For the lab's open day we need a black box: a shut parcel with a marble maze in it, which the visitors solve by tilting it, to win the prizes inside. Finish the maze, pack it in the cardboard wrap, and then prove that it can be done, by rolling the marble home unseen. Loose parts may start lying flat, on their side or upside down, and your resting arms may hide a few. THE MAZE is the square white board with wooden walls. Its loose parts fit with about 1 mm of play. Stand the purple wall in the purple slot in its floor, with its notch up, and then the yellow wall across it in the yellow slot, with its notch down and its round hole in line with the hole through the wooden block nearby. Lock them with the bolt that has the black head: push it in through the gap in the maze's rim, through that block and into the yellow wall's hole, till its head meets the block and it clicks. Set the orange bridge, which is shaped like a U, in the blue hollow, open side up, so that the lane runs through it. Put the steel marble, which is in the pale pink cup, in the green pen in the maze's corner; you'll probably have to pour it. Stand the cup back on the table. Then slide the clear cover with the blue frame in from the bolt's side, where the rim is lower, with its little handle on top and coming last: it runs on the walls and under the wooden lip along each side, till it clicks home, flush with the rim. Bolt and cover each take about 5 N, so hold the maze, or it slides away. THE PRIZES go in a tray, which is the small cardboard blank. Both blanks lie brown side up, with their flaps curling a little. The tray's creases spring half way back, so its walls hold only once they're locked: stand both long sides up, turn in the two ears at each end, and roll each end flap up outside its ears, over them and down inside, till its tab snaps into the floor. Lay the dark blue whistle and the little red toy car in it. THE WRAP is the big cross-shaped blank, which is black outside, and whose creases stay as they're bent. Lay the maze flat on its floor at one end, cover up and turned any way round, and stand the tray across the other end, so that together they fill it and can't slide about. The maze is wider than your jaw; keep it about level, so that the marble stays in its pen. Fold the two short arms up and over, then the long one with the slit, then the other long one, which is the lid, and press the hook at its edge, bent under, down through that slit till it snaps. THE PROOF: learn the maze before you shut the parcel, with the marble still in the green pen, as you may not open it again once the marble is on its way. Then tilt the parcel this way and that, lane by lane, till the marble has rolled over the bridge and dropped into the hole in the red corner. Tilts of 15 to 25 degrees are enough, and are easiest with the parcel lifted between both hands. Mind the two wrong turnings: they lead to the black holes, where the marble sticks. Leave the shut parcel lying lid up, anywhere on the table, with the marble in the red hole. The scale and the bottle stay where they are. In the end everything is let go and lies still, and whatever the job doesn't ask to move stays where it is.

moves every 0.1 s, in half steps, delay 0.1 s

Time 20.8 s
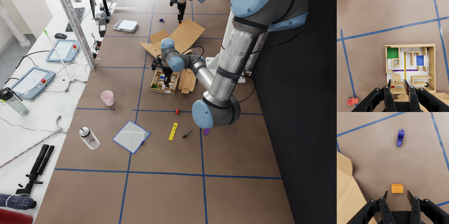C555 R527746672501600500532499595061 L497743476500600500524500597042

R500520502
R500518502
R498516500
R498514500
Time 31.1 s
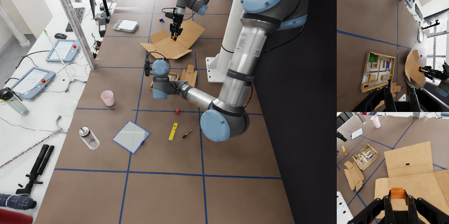C555 R508728581478591463445520581040 L491716482503571571502429571042

hold
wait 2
R496504488498496502490
R484514451496486504490
R468528395490468508490
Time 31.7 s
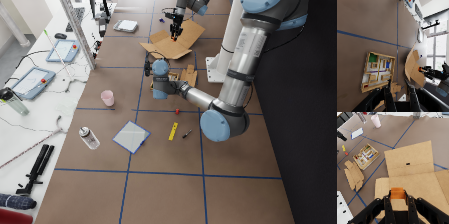C555 R508728581479590463444520581040 L491716482503571571502429571042

R451536326487450515490
R436538260481430523490
R446528296483442519490
R442516254479432525490
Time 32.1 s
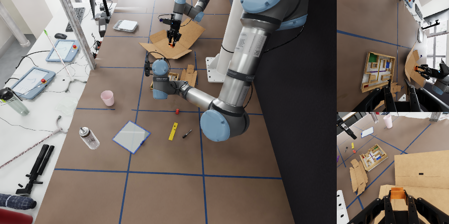C555 R503733563482587455430520568040 L491716482503571571502429571042

R441496224477424531490
R453492274481438525490
R454472246479432531490
R459454237477430533490
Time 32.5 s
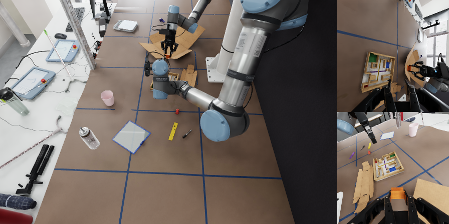C555 R496734534487581443412517544040 L491716482503571571502429571042

R469458291481446527490
R475444289479446529490
R480442311481452527490
R486446344485460525490
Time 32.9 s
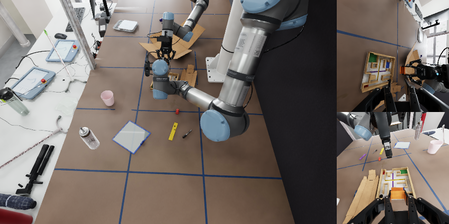C555 R492729507493575434402508519040 L491716482503571571502429571042

R491460388489472518490
R495472432492482510490
R499484464496490506490
R499492482
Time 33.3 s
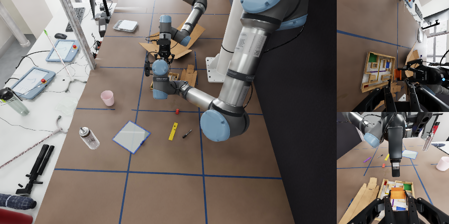C555 R491724492497571430400501506040 L491716482503571571502429571042

R500494492
R498496496
R498496498
R498498498
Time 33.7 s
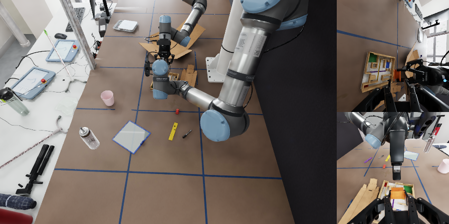C555 R491724490497571429400500504040 L491716482503571571502429571042

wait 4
L498506506
L498510512
L497516518
L497520520
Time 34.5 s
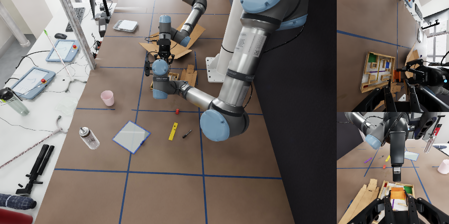C555 R491723490497571429400500504040 L491716483503571571502429570042

L497520520500500502500
L497520518
L499518518
L499516516
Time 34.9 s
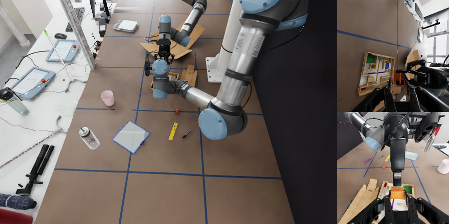C555 R490723490497571429400500504040 L490718485503570571502429570042

L499516514
L499514514
L498512510
L498510508
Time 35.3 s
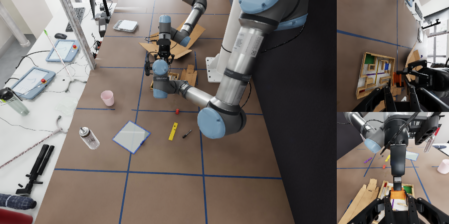C555 R490723490497571429400500504040 L490720487503570571503429570042

L498510508
L500510508
L500510508
L500508506
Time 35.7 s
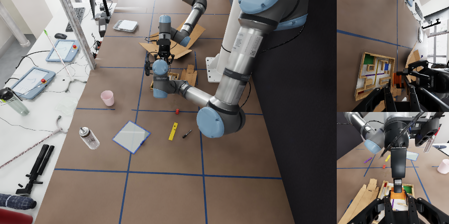C555 R490723490497571429400500504040 L490721488503570571503429570042

L500508506
L500508506
L500508506
L500508506
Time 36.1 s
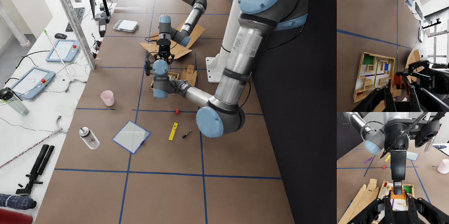C555 R490723490497571429400500504040 L490721489503570571503429570042

L500508504
L498508504
L498508504
L498508504
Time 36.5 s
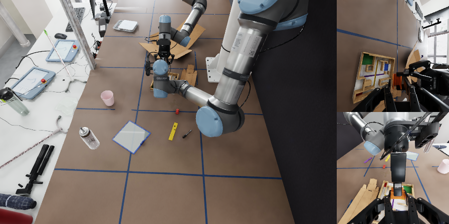C555 R490723490497571429400500504040 L490722490503570571503429570042

L500508506
L500506504
L500506504
L500504502
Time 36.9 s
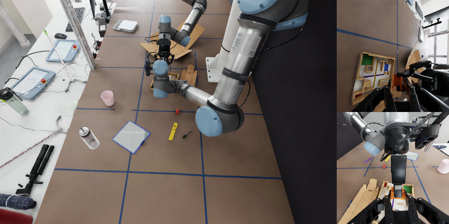C555 R490723490497571429400500504040 L490723491503570571503429570042

hold
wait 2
L500502500500500500460
L500502500500500500460
L500500500500500500460
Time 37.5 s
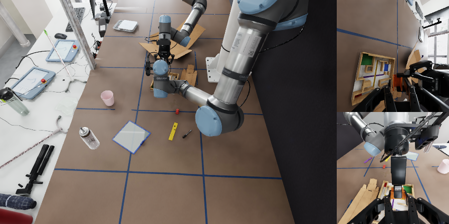C555 R490723490497571429400500504040 L490723491503570571503429570042

hold
L500500500500500500468
L500500500500500500473
L500500500500500500473
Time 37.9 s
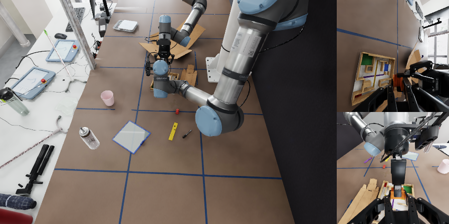C555 R490723490497571429400500504040 L490723491503570571503429570028

L500500500500500500473
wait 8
R500500500500500500522
R500500500500500500522
R500500500500500500522
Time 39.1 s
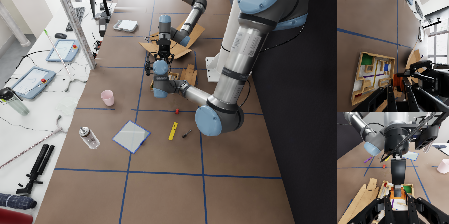C555 R490723490497571429400500504040 L490723491503570571503429570028

R500500500500500500522
R500500500500500500522
R500500500500500500508
hold
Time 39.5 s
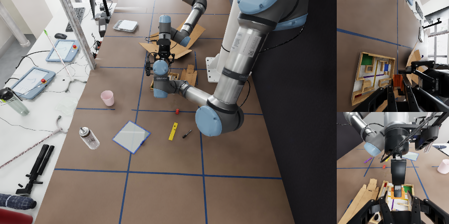C555 R490723490497571429400500504062 L490723491503570571503429570028

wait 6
R500492510
R501484520
R501478528
R499474536
R500472538
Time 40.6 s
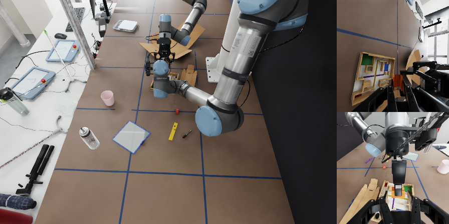C555 R491722492497570429400500504062 L490723491503570571503429570028

R500470540
R499476534
R499482536
R498486540
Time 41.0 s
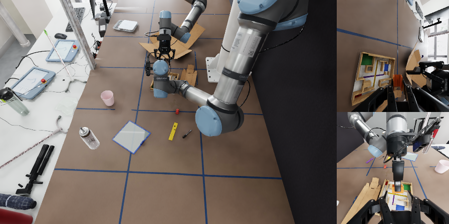C555 R491718496497570429400500504062 L490723491503570571503429570028

R498490544
R498492548
R500494548
R500494546
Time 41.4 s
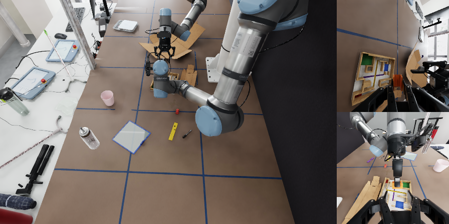C555 R491717500497570429400500504062 L490723491503570571503429570028

R500494542
R500496540
R497496536
R497498534
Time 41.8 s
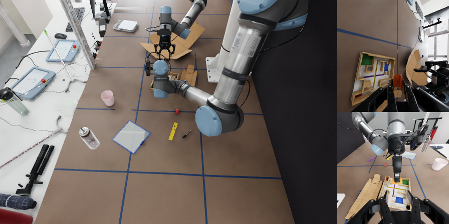C555 R492716505497570429400500504062 L490723491503570571503429570028

R497498530
R499498528
R499498524
R499498522
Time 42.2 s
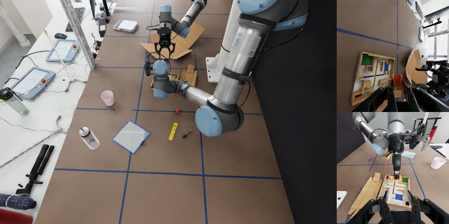C555 R492716509497571429400500504062 L490723491503570571503429570028

R499498520
R499498520
R499498518
R499498516
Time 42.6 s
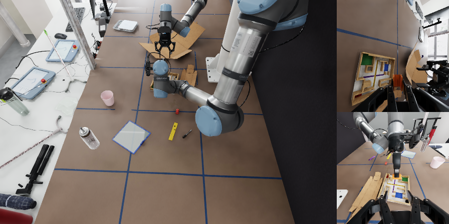C555 R492716511497571429400500504062 L490723491503570571503429570028

R499498514
R498498512
R496498512
R496498512
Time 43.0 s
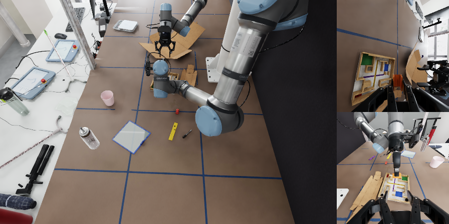C555 R492716512497571429400500504062 L490723491503570571503429570028

R496498512
R498498512
R498498510
R498498510
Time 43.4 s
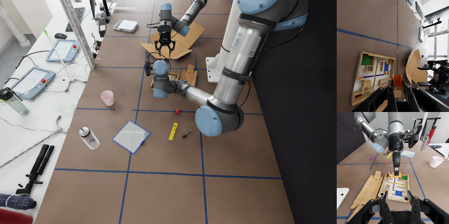C555 R492716514497571429400500504062 L490723491503570571503429570028

R498498510
R498498510
R498498510
R498498510
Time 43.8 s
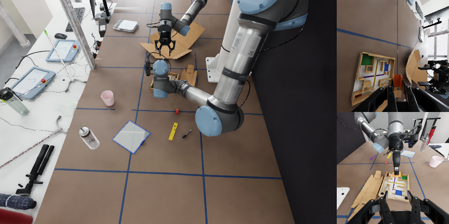C555 R492716514497571429400500504062 L490723491503570571503429570028

R498498508
R498500506
R496500504
R496500504
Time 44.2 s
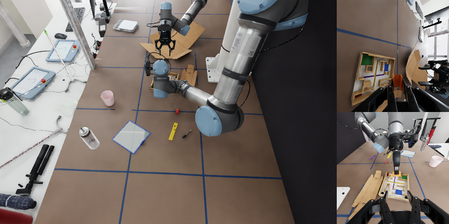C555 R492715515497571429400500504062 L490723491503570571503429570028

R496500502
R498500502
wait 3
L498502502
L492508508496500502490
L485518521490498502490
L477530533482498505490
L470542543474498505490
L466550553468498507490
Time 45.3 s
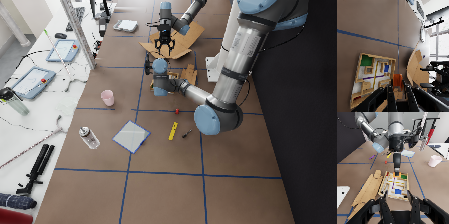C555 R492715516497571429400500504062 L489725493502573568503432573028

L466556557460500508490
L468562557454502510490
L474564553450504508490
L480562545446506508490
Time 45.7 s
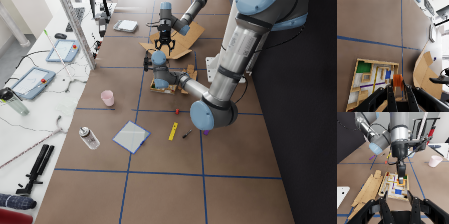C555 R492716516497571429400500504062 L485732499499583556504444583028

L489558536442510506490
L497550526440512506490
L507540516440514504490
L514530507442516502490
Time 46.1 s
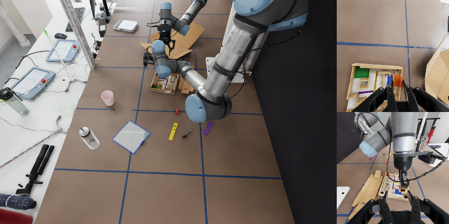C555 R492716516497571429400500504062 L483740504498593536509465593028

L520520499446518500490
L524512493450518498490
L524504489456516498490
L522498489464514497490
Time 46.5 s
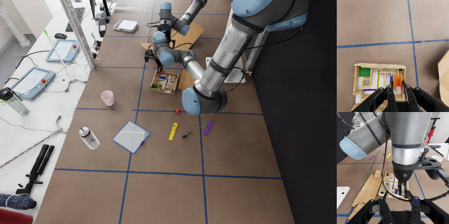C555 R492716516497571429400500504062 L485743504499599513515487598028

L518496491474510499490
L512496494484508499490
L508496498492504500490
L504498500
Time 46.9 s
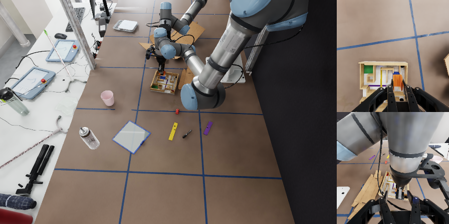C555 R492716516497571429400500504062 L487743503500600501520499598028

hold
hold
hold
hold
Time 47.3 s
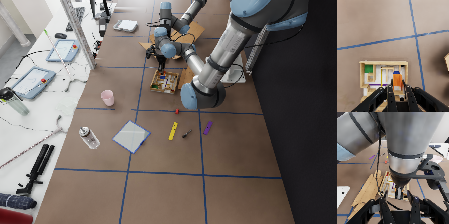C555 R492716516497571429400500504062 L487743503500600500520500598028

hold
L500502500
L500504500
L500506498
L500508498
L500510498
L500512496
L500512496
L500512494
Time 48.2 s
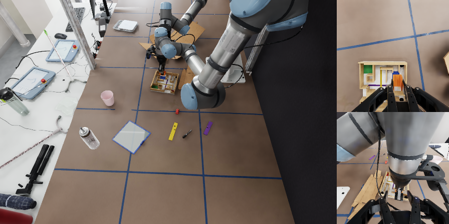C555 R492716516497571429400500504062 L487743504500600500521500598028

L500512494498502500490
L502512494
L502512494
L500512494
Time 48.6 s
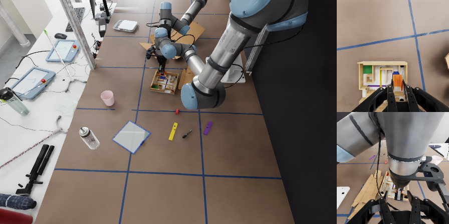C555 R492716516497571429400500504062 L487744504500600500521500598028

L500512496
L500510496
L500508496
L500506496
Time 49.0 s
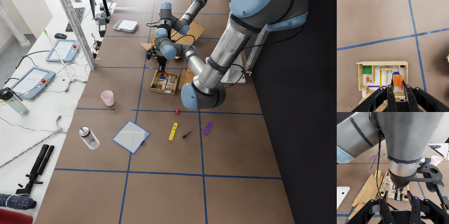C555 R492715516497571429400500504062 L487745503500600500522500598028

L500504496
L500504496
L500504496
L500502496
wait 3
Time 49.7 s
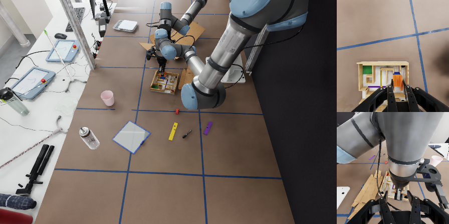C555 R492715516497571429400500504062 L487746503500600499522501598028

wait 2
L500500502
L500502500
L502504500
L502506500
L502510500
L502512500
L500514500
L500514500
L500514500
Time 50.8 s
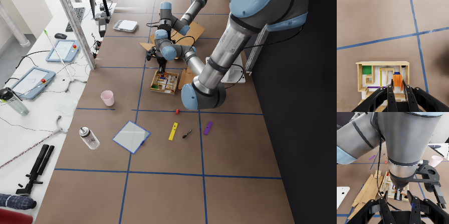C555 R492715516497571429400500504062 L488747503500600500522501598028

L500514500
L500514500
L500514500
L500512500
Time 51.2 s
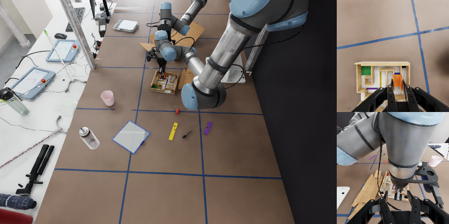C555 R492715516497571429400500504062 L487748503500600499522501598028

L500512500
L502512500
L502512500
L502510500
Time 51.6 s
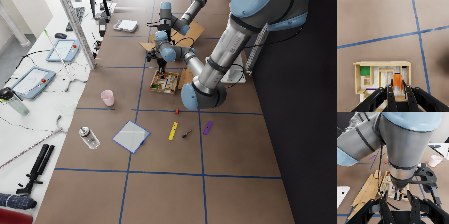C555 R492715516497571429400500504062 L487750503500600499522501598028

L500510500
L500510500
L500510500
L500508500
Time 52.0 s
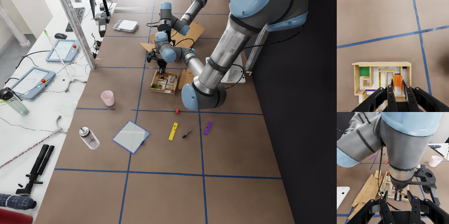C555 R492715516497571429400500504062 L488751503500600499522501598028

L500508502
L500508502
L500508502
L500508502
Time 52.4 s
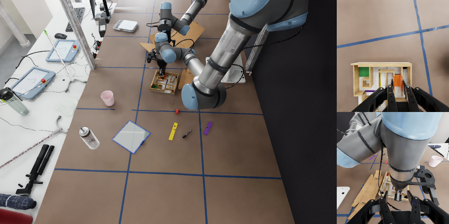C555 R492715516497571429400500504062 L488751502500600499522501598028

L500508502
L500506502
L502506502
L502506502
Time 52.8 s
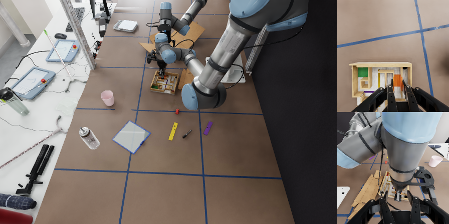C555 R492715516497571429400500504062 L487752502500600499522501598028

L502504502
L502504502
L502504500
L502504500
L502504500
L502504500
L502504500
L502504500
L502504500
L502504500
L502504500
L502504500
L502504500500500500514
L502504500500500500508
L502504500500500500508
L502504500500500500508
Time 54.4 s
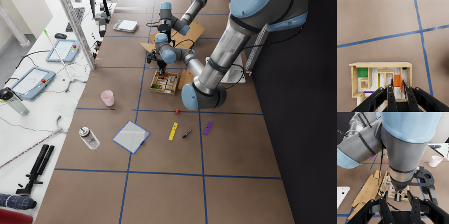C555 R492715516497571429400500504062 L487752503500600500522500598028

L502504500500500500507
hold
hold
hold
